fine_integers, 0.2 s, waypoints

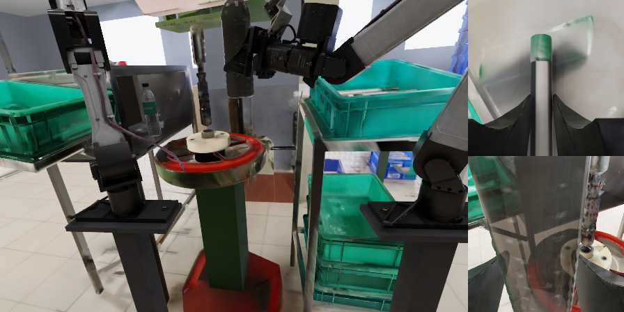R 204 67 293, 49 84 23, 87 -49 -6, 67. L 409 684 355, 55 71 -45, 78 -62 -2, 22. Camera -404 -5 277, 93 15 -34, 13 -99 -7
20401,6739,29317,-13743,-7405,-16791,6725,40913,68372,35451,-21047,-10050,-12897,2151

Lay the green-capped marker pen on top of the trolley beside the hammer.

20408,6734,29317,-13746,-7401,-16794,4962,41011,68234,35304,-21192,-10017,-12960,1083
